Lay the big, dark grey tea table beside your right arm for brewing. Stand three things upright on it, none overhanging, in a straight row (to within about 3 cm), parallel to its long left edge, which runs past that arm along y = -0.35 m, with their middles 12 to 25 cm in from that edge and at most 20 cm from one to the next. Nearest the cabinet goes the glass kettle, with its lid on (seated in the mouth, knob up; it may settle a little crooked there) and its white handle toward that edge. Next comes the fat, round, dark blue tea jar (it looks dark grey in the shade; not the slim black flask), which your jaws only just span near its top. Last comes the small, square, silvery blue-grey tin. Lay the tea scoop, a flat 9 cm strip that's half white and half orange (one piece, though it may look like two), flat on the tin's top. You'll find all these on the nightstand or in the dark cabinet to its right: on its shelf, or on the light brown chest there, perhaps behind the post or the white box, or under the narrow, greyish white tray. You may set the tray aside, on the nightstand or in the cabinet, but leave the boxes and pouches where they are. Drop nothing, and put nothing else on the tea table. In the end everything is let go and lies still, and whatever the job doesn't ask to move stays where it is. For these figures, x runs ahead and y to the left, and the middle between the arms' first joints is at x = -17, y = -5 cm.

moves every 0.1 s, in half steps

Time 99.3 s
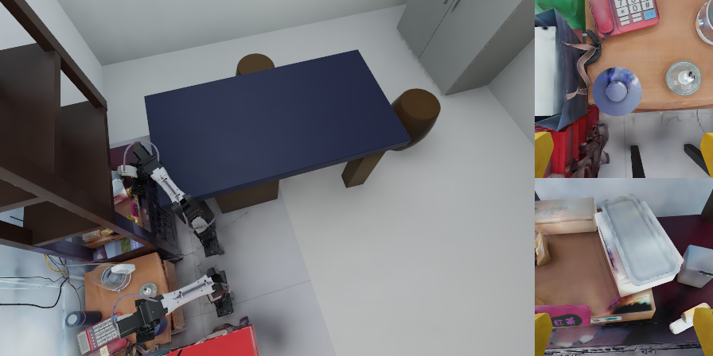C566 R337815385419555479474500597094 L378816237454588488475500597094

R489516524502498499500 L488522513498494499500
R476530545505496497500 L473544528498486499500
R459550576509494498500 L464570546496476501500
R451554596513492499500 L462582553493464504500
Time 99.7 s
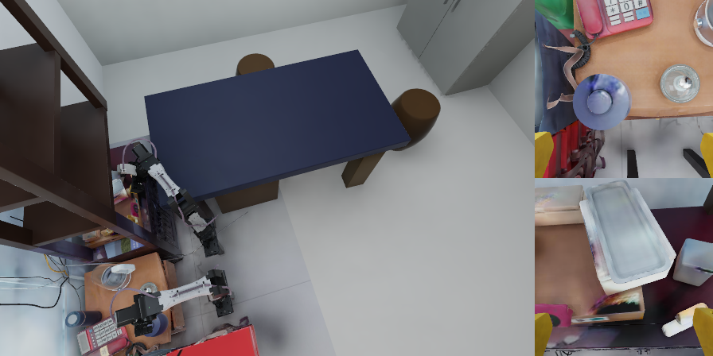C566 R332823392422558476472501596094 L371827243455588487474501597094

R445556609516492503500 L462594560489454509492
R440558614519490506500 L462604560486446513492
R436556604519492507500 L467606557484444520488
R433554595516492509500 L468604551483442529491
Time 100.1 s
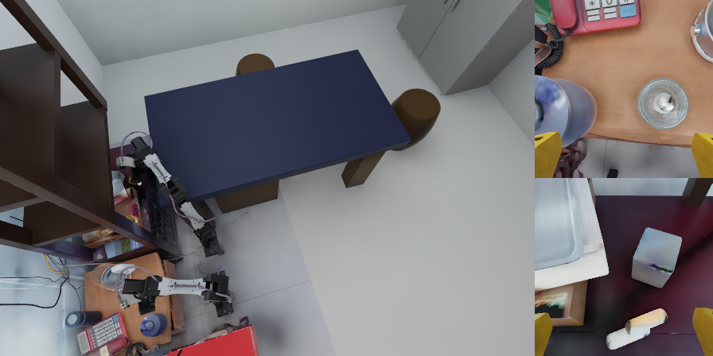C566 R321836409423559477468495595094 L362846258451584474460505591080

R435546573512494510500 L475598545483446530488
R435542560507496510500 L481594538483450530492
R442534535504496509500 L485576529484456533500
R448530522500496508500 L489562522486462533500
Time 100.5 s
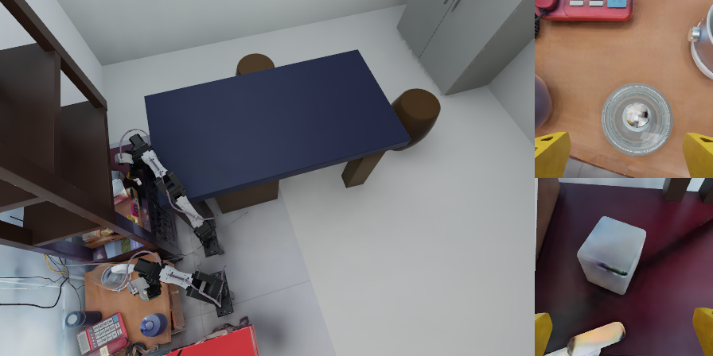C566 R313846420421558478467490594094 L358864269446574460444503583071

R452524501498496506500 L492546514489468532500
R451522488498496506500 L495534509490474528500
R465510486 L498516499493480519500
R481506488 L500500492492486512500
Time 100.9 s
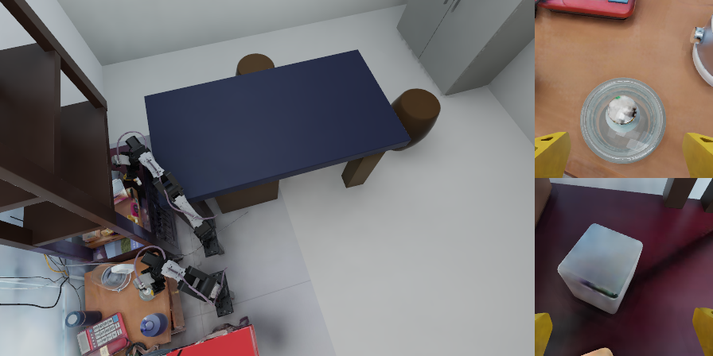C566 R307849419420556478465487593094 L357871272443567453436500577071

R492508493494502498500 L498492491495490509500
R495508496494502498500 L500492494496494507500
R495510496494502498500 L499494496496496505500
R495510494 L499494498497496503500
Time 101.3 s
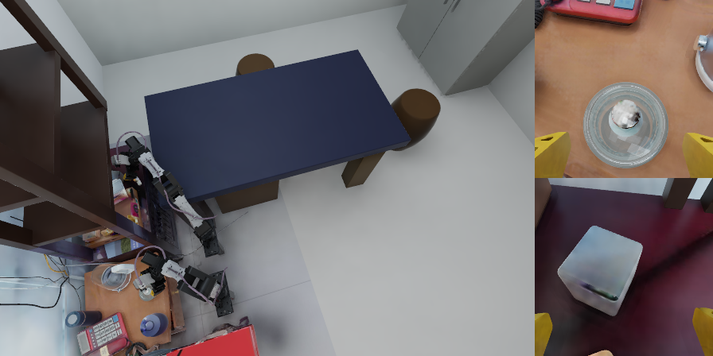C566 R306848419420556478466488593094 L357870271442565450434499575071

R495510494 L499496498
R497510495
R497506497
R498504499
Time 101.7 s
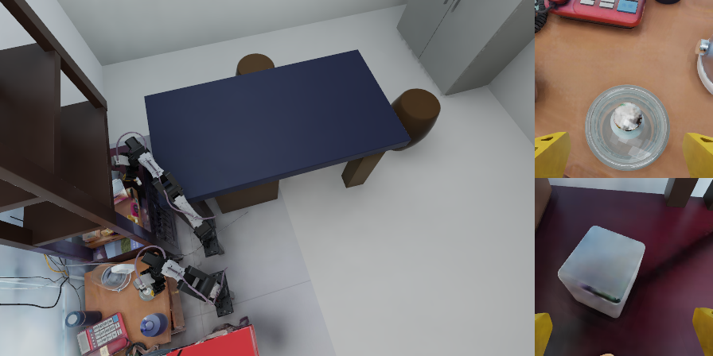C566 R306849419420556477466490593094 L357870271442564449433499574071

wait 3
L498498501
L498498501
R495508496499498504500 L489514495
R489516495 L479532486
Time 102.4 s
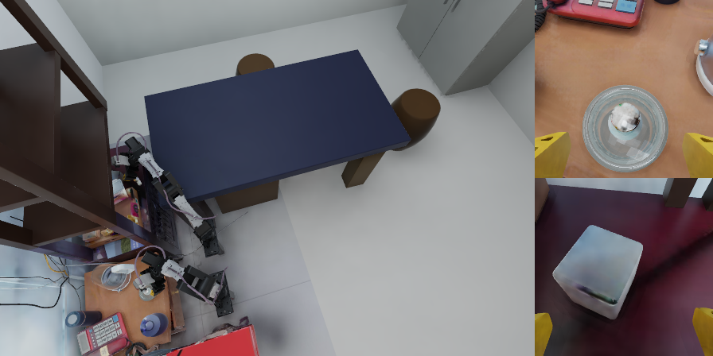C566 R305850419420555478466488593094 L355871271441563449433497574071

R489524488496498505500 L477544479
R487524486494500505500 L486554469496502493500
R490522485493500504500 L493550473496504491500
R490514485494500505500 L496544478496506491500
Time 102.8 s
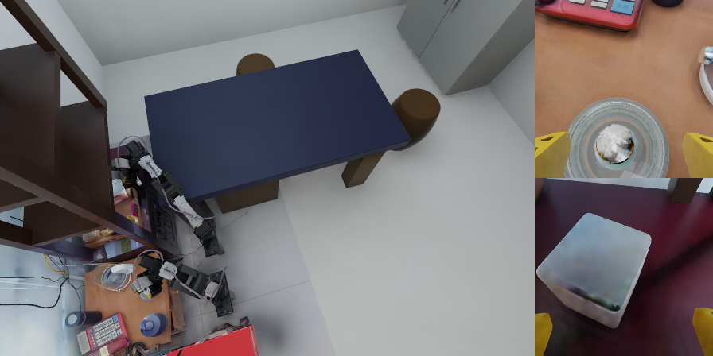C566 R303856418418553477466488593094 L351876268440561448432496573071

R489506487494498507500 L502530486498506491500
R491504487494498507500 L507522492499504489500
R489500488496498507500 L508516494500504492500
R491506489494500505500 L506514493500504494500
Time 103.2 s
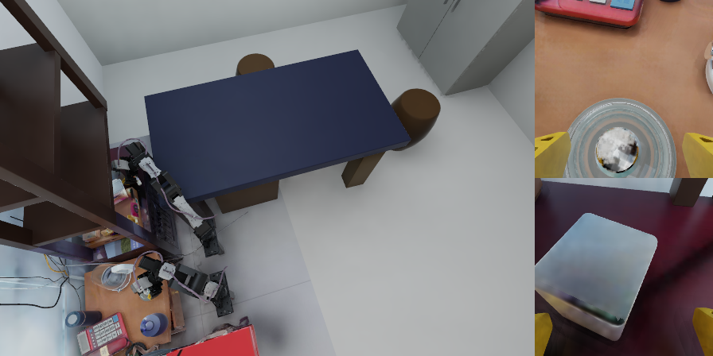C566 R300858417417550477466487593094 L351878268441562449433498574071

R491506489494500505500 L506512493502502494500
R491506489495500503500 L506512493502502494500
R493504490495500503500 L506512495
R492504491495498503500 L505510497
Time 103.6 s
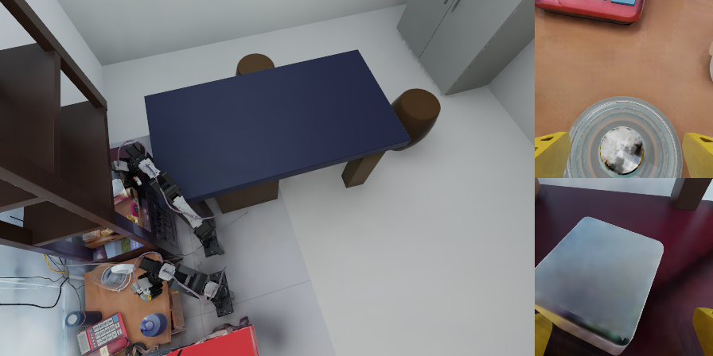C566 R299859416416548477467487594094 L351879267442563449433498575071

R494504492495498503500 L502504499
R495504494
R497504495
R500504494
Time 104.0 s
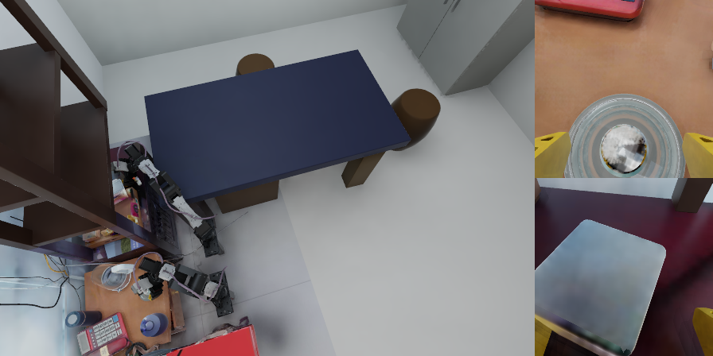C566 R298859415415547476467487593094 L352879267442564450434499575071

R501504496
R501502496
R501502496
hold
hold
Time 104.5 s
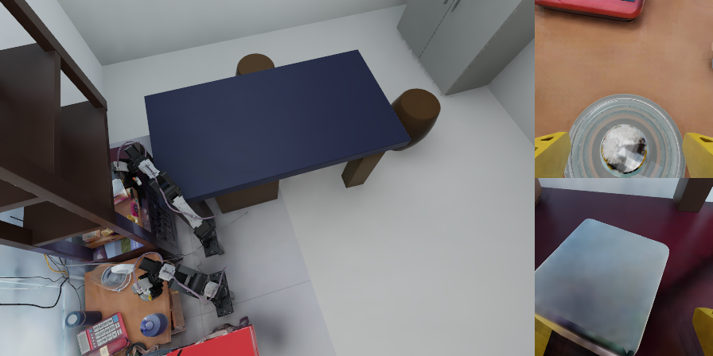C566 R298859415415547476466488593094 L352879267442564450434499575071

hold
hold
hold
hold
R500500500500500500494 L500500500499500502494
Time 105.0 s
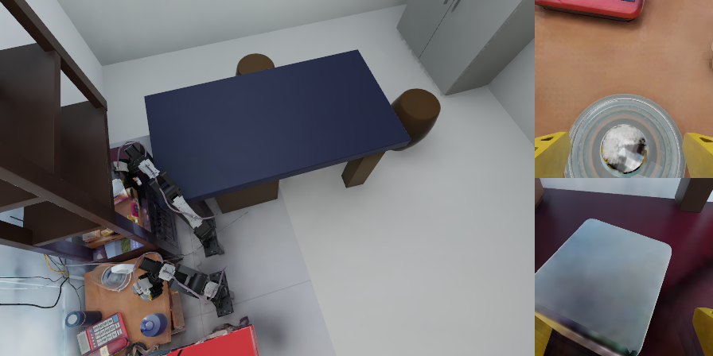C566 R298860415415547475466489593093 L351879267442564450434499575069

R500500500500500500494 L500500500499500502494
R500500500500500500488 L501500498498500499490
R500500500500500500488 L501500498498500499493
R500500500500500500488
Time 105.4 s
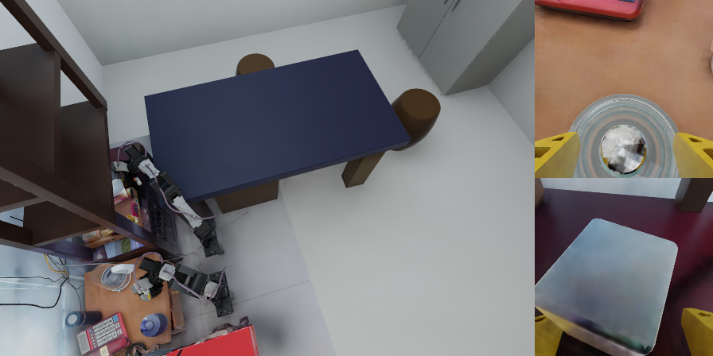C566 R298860415415547475466489593077 L351880267441564450434498575059

R499500502500502500493
hold
hold
hold
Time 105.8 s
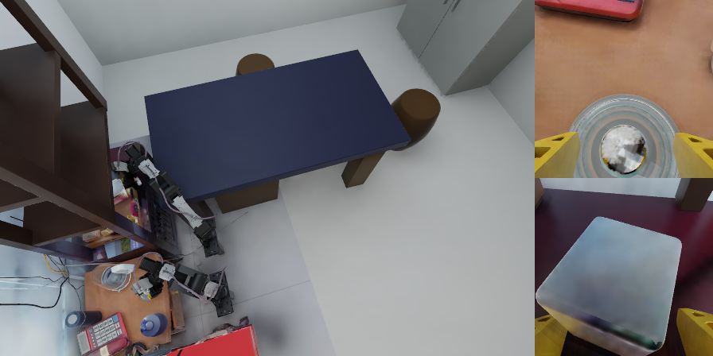C566 R298860415415546475466489594073 L351879267441564450434499575059

hold
R496496501498502499500
R492494500494504498500
R487494501492504500500 L500500500500500500494
R484492499490506499500 L500500500500500500494
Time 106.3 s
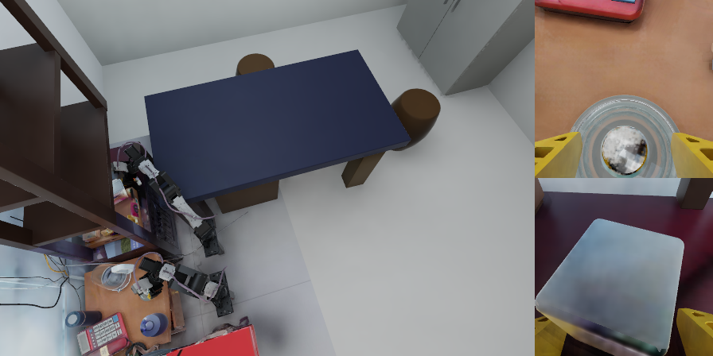C566 R297860414415546474467492594073 L351879267442563449434499575056

R482488503492506500500 L500500500500500500491
R480482505493506502500 L500500500500500500494
R481478507495506503500 L500500500500500500493
R485476508
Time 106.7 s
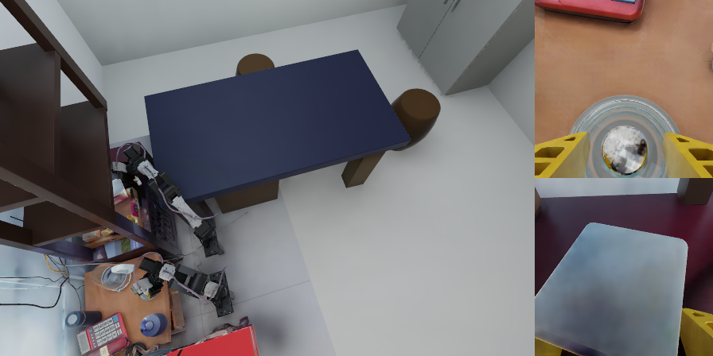C566 R295861413415546474470499595073 L351879267442563449434499575045

R487478509 L500500500500500500494
R489480509
R491482508
R491482510
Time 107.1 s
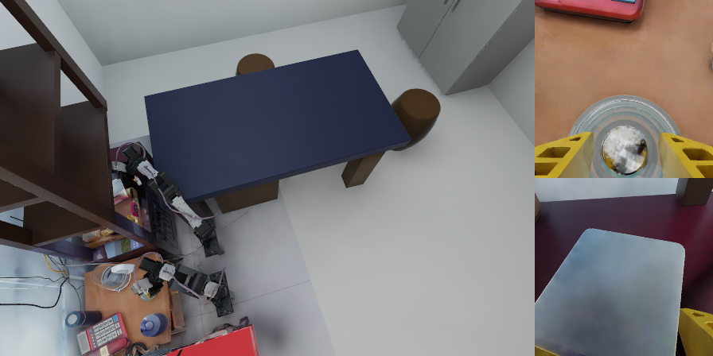C566 R295860413415546474471501596073 L351879267442563449434499575040

R491482510
R494484507
R497490503502500501494 L500500500500500500494
R499496502502500501494 L500500500500500500494
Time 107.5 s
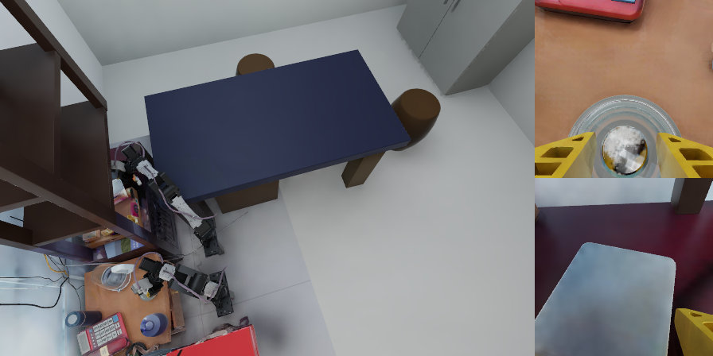C566 R294859414414545475471499596070 L351879267442563449434499575037

R499496502500500500488 L500500500500500500488
R502500501500500500488 L500500500500500500488
R502500501500500500488 L500500500500500500488
R502502501500500500488 L500500500500500500488
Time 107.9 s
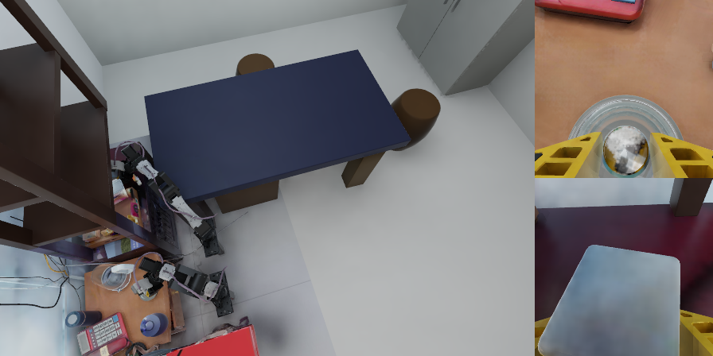C566 R294858414414545475471498596059 L351879267442563449434499575029

R502502501500500500494 L500500500500500500494
R502502501500500500494 L499500502500500500494
R504488501500500500494 L500488500500500500494
R506476502500500500504 L500476500500500500504
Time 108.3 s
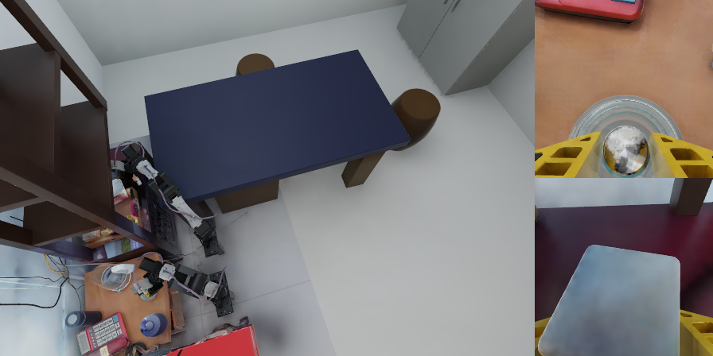C566 R294858414415545475471499596059 L352879267442563449434499575029

R506462502 L499462502
R507450504 L495450503
R505452506505500506500 L488454507504500507500
R503456505506498508500 L480454511507500512500
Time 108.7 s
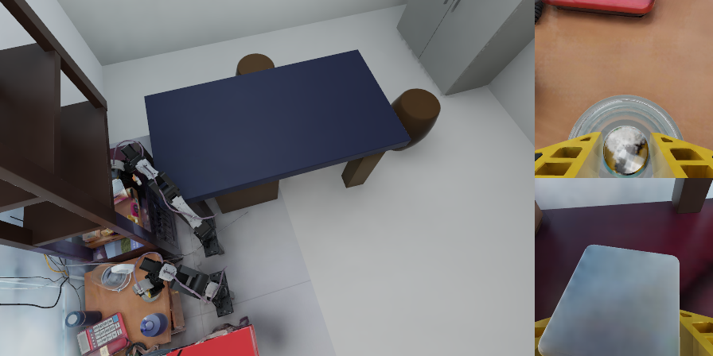C566 R295857414416547474471502596059 L355879265446565447434505575029

R501460504506498508500 L476456512506500514500
R501460502506498508500 L476456512506500514500
R501462502506498508500 L476456512506500514500
R501464502505498506500 L476456512506500514500
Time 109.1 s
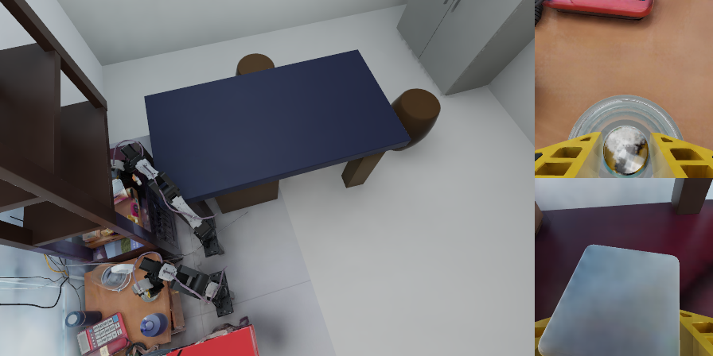C566 R295857414416547474471501596059 L354878265445565447434505575029

R501464502505498506500 L480462511507500512500
R500466500504498507500 L490478507504500507500
R502478499503498505500 L497494503
R502480499
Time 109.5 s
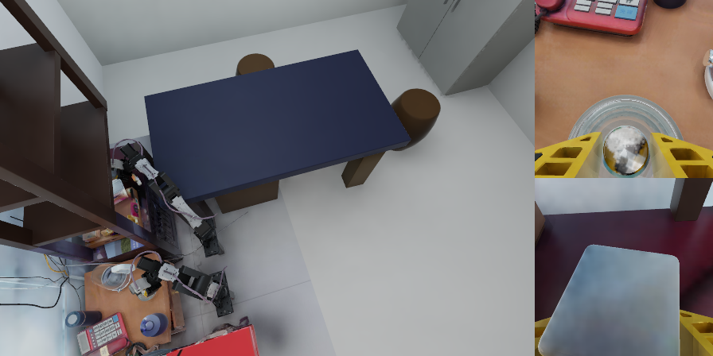C566 R294855414415546474471500596059 L352873266442563449434500575029

R502482499
R502482499
R502486501
R502494501
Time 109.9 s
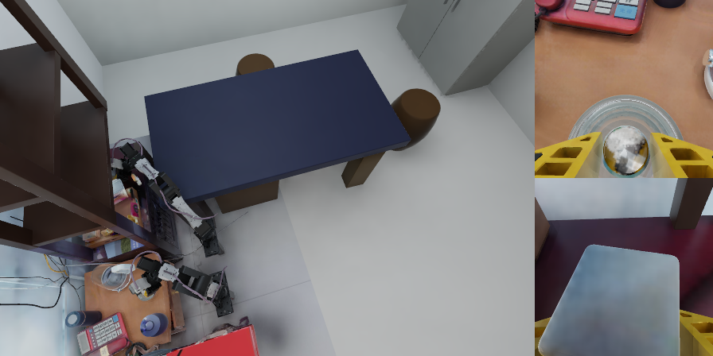C566 R294852413415545474470499595059 L352873267442563449434499575029

hold
R501506502
R499506502
R500506500
R500506500
R500506500
R500506500
R500506500
R500506500
R513486514501510498500 L489472503500504500500
R523466528504520495500 L476444505500506500500
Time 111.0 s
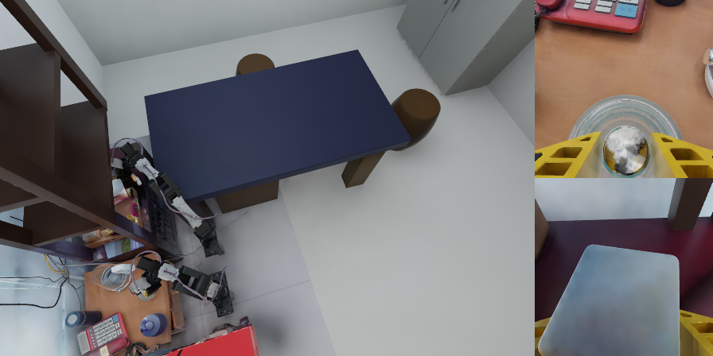C566 R295851414414545474470498595059 L352873267443564449434500575029

R550438544502532494500 L457398511499512502500
R567418555502542494500 L445366511499516504500
R597410561497550495500 L438344513499522504500
R613414562495556496500 L435338515498528501500
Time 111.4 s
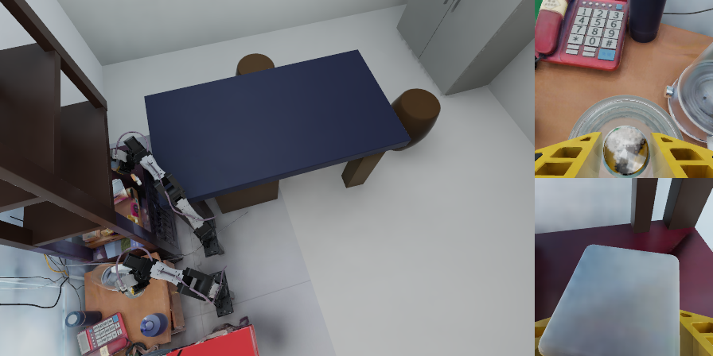C566 R307836423411546494491495599059 L343851269439564454439499579029

R631428559492560498500 L427342521498536501500
R640440555490562499500 L419348527496542501500
R648454549490564499500 L402394543495546496500
R653462546490564499500 L386444556492550491500
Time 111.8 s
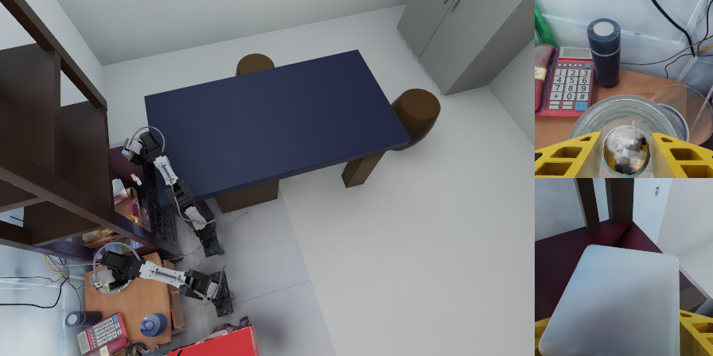C566 R331823431413544521521496598059 L329822273427559466454494588029

R659476542490566499500 L386502563493550488500
R661484540490568497500 L392530563493546488500
R665494535490570497500 L410542553495540490500
R667502534490572497500 L422542546497534497500
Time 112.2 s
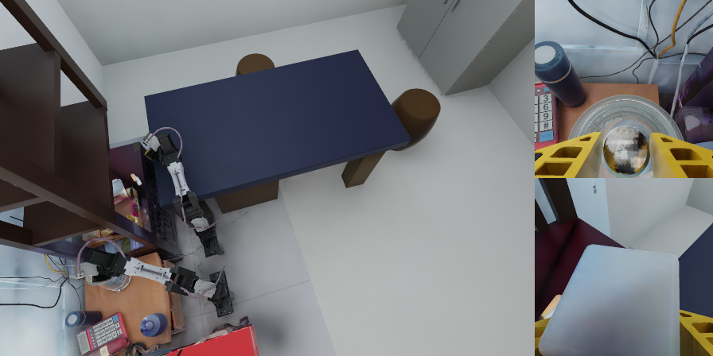C566 R355816435422543546549497587058 L315823281424561478470497595029

R672510531490574499500 L450542529497524497500
R674514532492574500500 L470542516497516495500
R675518528492576500500 L483534508497510495500
R676520524492576500500 L487532502497506495500
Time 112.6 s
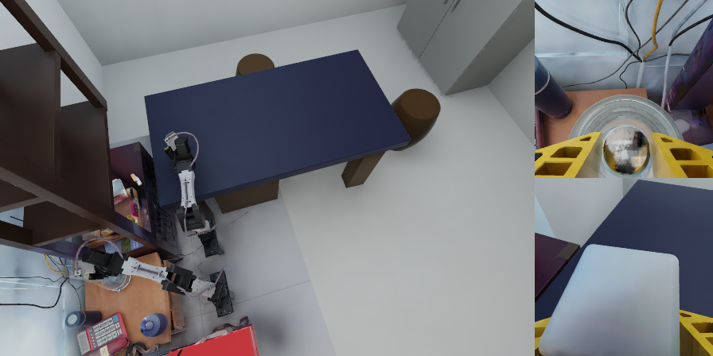C566 R387814439447543573580498560058 L309825285422560484478497598029

R678522518492578500500 L489534501498504493500
R681524515494580500500 L492536500498504493500
R683528509494582500500 L492536500498504493500
R684532505493582502500 L492536500498504493500
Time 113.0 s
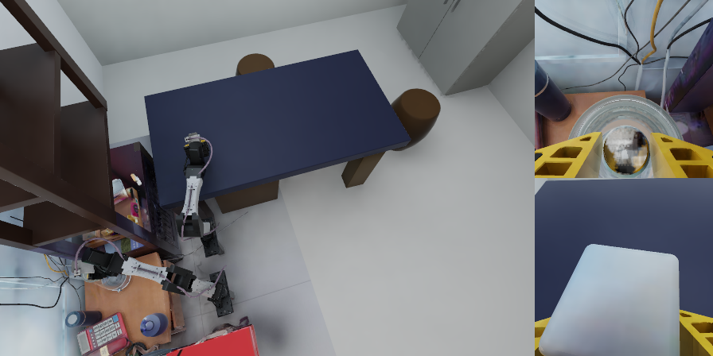C566 R416814440479543588597498524058 L309825285421559485479496598029

R675538501493578502500 L496538501496504491500
R665540498493576502500 L498532501498504491500
R643548494493566502500 L499518502
R629554492495560503500 L502504501
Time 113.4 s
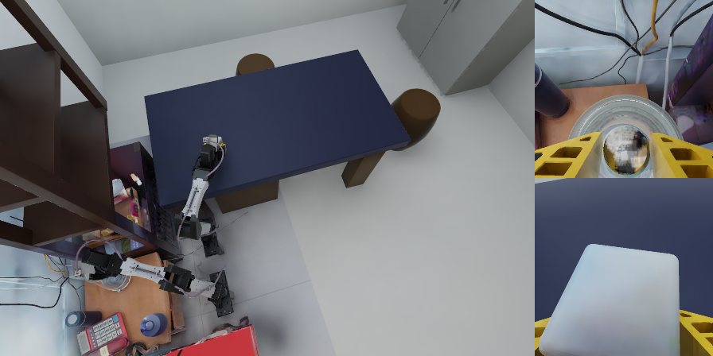C566 R440817439510542590599499490058 L308830285423562486480498598029

R591572495493544502500
R557584496493530502500
R530584498491518502500
R520576497489514503500
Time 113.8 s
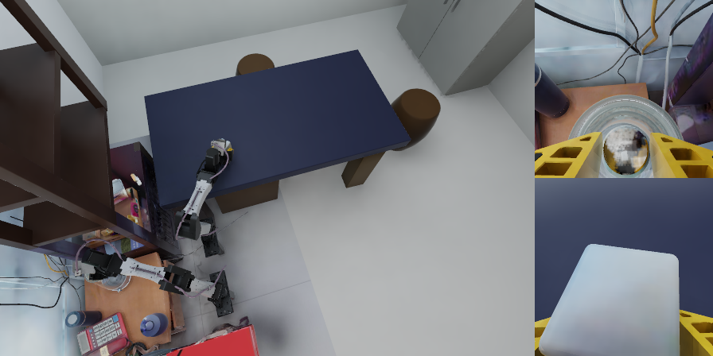C566 R448826438520542588598499478058 L308830285423563486481498598029

R517554499491512502500
R516538501493512502500
R516532503493510502500
R516530503493510502500 L501496498
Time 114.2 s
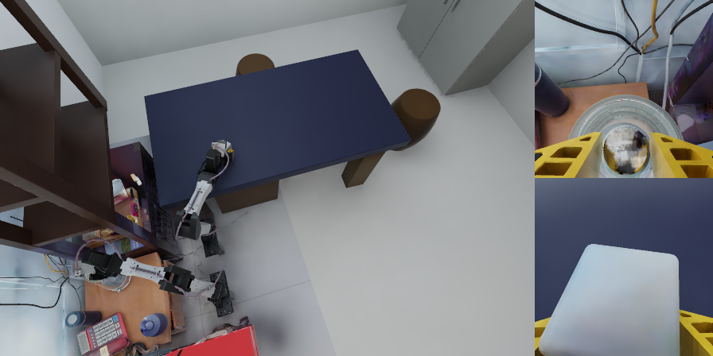C566 R448828438521542588597500477058 L308830285423563486481498598029

R514530502494510500500
R514530502494510500500
R512530501491508502500
R508522502493504502500
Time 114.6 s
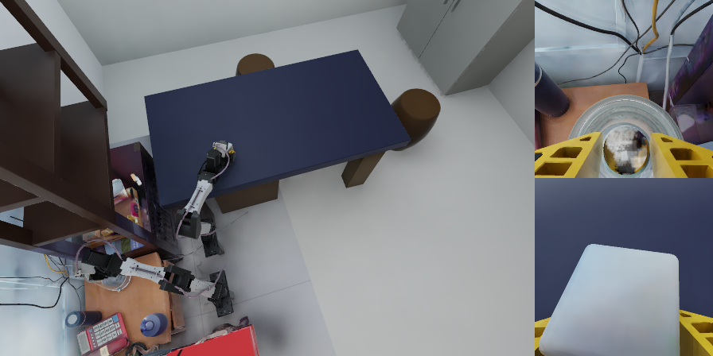C566 R449830438524544587597499474058 L308830285423563486480498598029

R504510501
R502506501
R502506501
R502506501
R502506501
R500506500
R500504500
R500504500
R500504500
R502504501
R500504500
R500504500
R501504498
R501504498
L499508502
L498518501
L498532501
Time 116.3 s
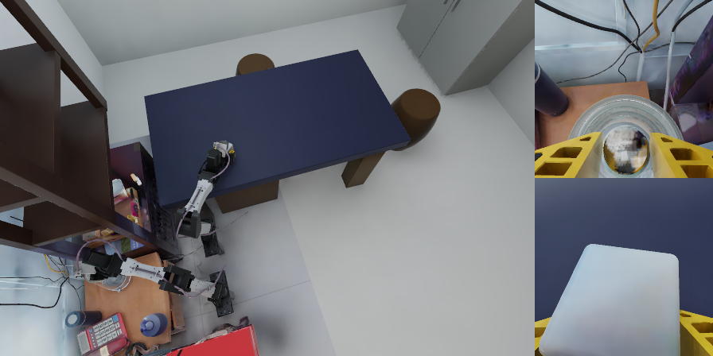C566 R450830439524544586596500473058 L308832285424563486480498598029

L498538501
L500538500
L502534501
L502526501
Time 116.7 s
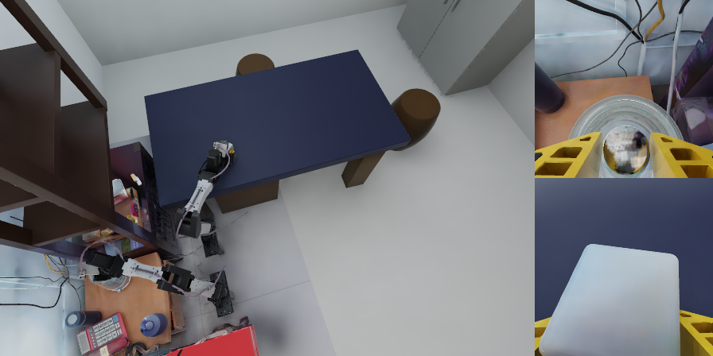C566 R450830439524545586596500473058 L308840285424563486480499598029

L502518501
L500504500
L499496502
L499494502
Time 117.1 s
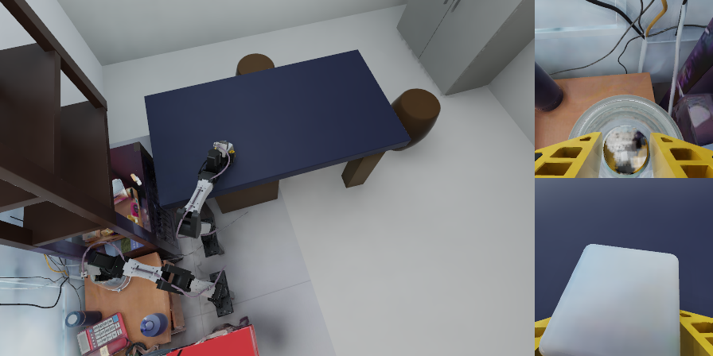C566 R450830439524545586596500473058 L308842285424564486480499598029

L501494502
L500494500
L500494500
L502494501
L502494501
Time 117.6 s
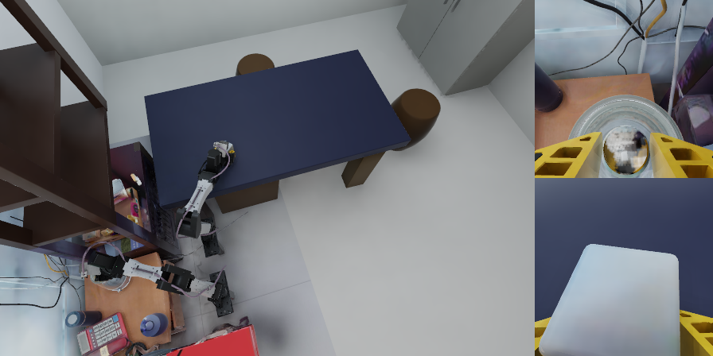C566 R450830439524545586596500473058 L308842285424563486480498598029

L502494501
L500494500
L499494502
L500496500
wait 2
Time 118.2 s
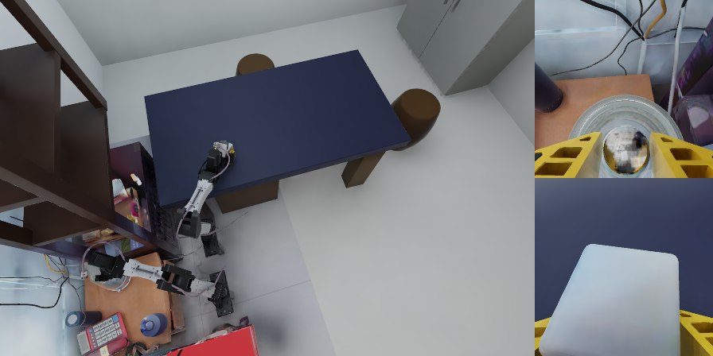C566 R450830439524545586596500473058 L308841285423563486480498598029

hold
hold
hold
R500502500500500500522 L499502502498500499540
R500502500500500500522 L500500500498500499540
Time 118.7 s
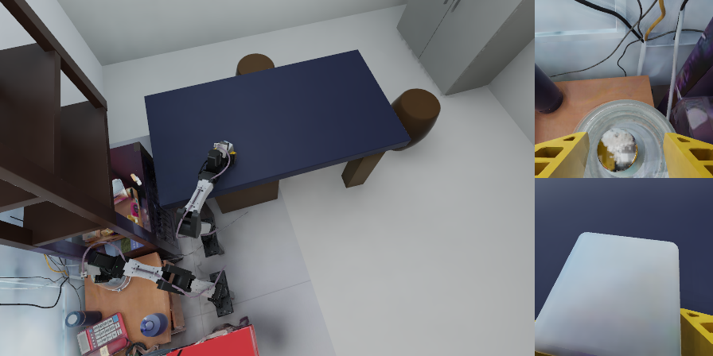C566 R450833438524548585596499473073 L308840285423562486480498598057

R499492504504500499512 L502504501498500499524
R496474505509500498500 L500506500
R494474505509500498500 L500510500
R494474505509500498500 L500510500
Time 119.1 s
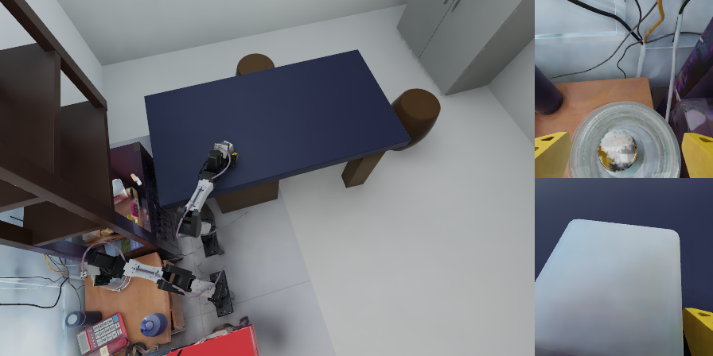C566 R451834438525548584596498473079 L308840285423562486480497598070

R497476503508500500500 L501510498
R497480503506500500500 L501508498
R493462494506500500500 L508496500
R491448487 L518484503
